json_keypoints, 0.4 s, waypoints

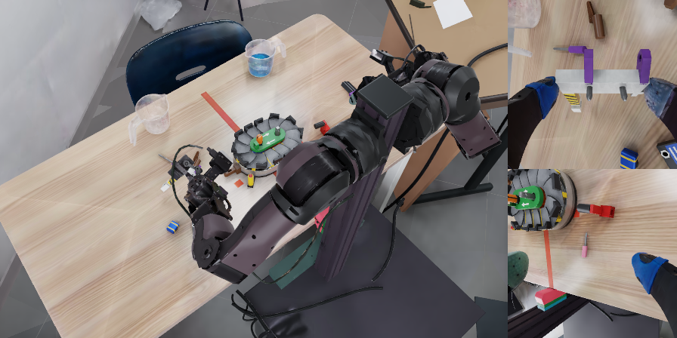R 223 -241 156, 44 50 -74, -3 -82 -57, 93. L 327 215 81, 66 -23 -72, -74 -32 -59, 76. Camera -261 462 1105, 43 -31 -85, -59 -81 0
{"right": {"points": [169.4, -301.2, 245.7, 224.6, -195.2, 188.4, 220.7, -287.6, 124.3]}, "left": {"points": [248.0, 242.2, 167.0, 291.6, 200.0, 52.9, 363.0, 230.2, 109.3]}}

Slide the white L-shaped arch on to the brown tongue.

{"right": {"points": [169.4, -301.2, 245.7, 224.6, -195.1, 188.5, 220.7, -287.7, 124.2]}, "left": {"points": [231.6, 208.2, 165.6, 309.4, 165.4, 80.4, 338.1, 205.1, 104.1]}}
